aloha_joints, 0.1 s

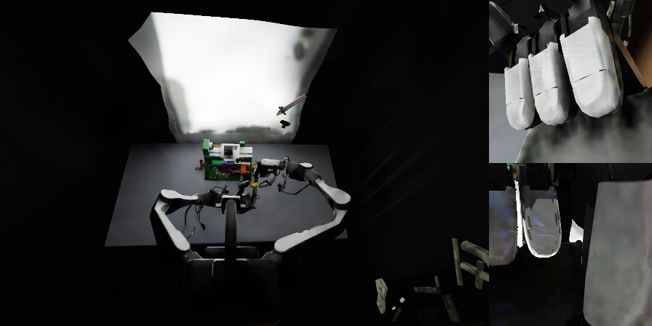R joints -36 -54 79 -65 49 48, 369 -119 186, -66 75 -7, -75 -64 17, 17, tips 40 96 67, 43 52 72, 26 76 4, 40 74 -8, 53 73 -26. L joints 45 -99 91 -116 83 -19, 340 -85 212, 68 -72 16, -74 -66 14, 29, tips 36 -101 71, 36 -45 73, 20 -73 12, 33 -72 -2, 47 -71 -16. Camera -172 -18 1301, 51 -3 -86, -1 -100 2
[0.783, -1.732, 1.581, -2.026, 1.456, -0.338, 0.31, 0.036, -0.101, 0.071, 0.036, -0.045, 0.073, 0.020, -0.073, 0.012, 0.033, -0.072, -0.002, 0.047, -0.071, -0.016, -0.625, -0.946, 1.386, -1.131, 0.863, 0.835, 0.18, 0.040, 0.096, 0.067, 0.043, 0.052, 0.072, 0.026, 0.076, 0.004, 0.040, 0.074, -0.008, 0.053, 0.073, -0.026]

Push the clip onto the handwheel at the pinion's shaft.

[0.778, -1.764, 1.631, -2.023, 1.472, -0.347, 0.28, 0.036, -0.102, 0.071, 0.036, -0.044, 0.073, 0.020, -0.073, 0.012, 0.033, -0.072, -0.002, 0.047, -0.071, -0.016, -0.625, -0.946, 1.386, -1.131, 0.863, 0.835, 0.00, 0.040, 0.096, 0.068, 0.043, 0.052, 0.072, 0.026, 0.076, 0.004, 0.040, 0.074, -0.008, 0.053, 0.073, -0.026]
